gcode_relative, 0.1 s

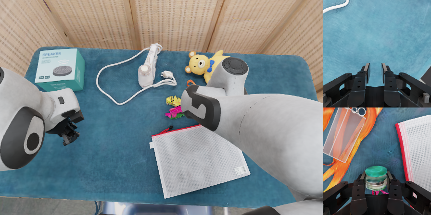R 573 -183 23, 0 0 -100, -100 -8 0, 35. L 405 296 172, 0 0 -100, -84 -54 0, 22. Camera 280 -4 754, 36 2 -93, 6 -100 0

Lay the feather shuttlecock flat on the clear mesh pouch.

T1 G91 G1 X-0.3 Y0.2 Z9.9 A0.0 B0.0 C0.0 S34.8
